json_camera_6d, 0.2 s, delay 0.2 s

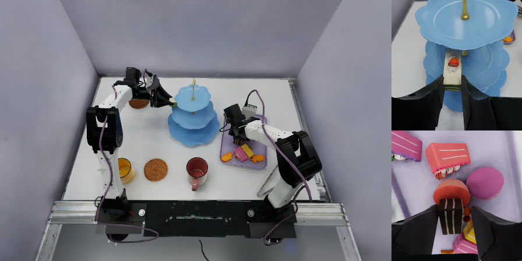R 221 15 1031, 33 -8 94, 90 34 -28, 51. L -112 -137 976, 99 6 12, 0 88 -47, 25. Camera 933, 2 -52 -86
{"right": {"position": [0.221, 0.015, 1.031], "rotation": [0.295, -0.937, -0.185, 0.897, 0.338, -0.283], "gripper": 0.051}, "left": {"position": [-0.112, -0.137, 0.976], "rotation": [0.132, -0.470, -0.873, 0.002, 0.880, -0.474], "gripper": 0.025}}

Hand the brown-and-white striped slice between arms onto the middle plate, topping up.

{"right": {"position": [0.216, 0.007, 1.031], "rotation": [0.289, -0.936, -0.203, 0.905, 0.336, -0.260], "gripper": 0.052}, "left": {"position": [-0.076, -0.125, 1.001], "rotation": [0.166, -0.483, -0.860, -0.002, 0.872, -0.490], "gripper": 0.000}}
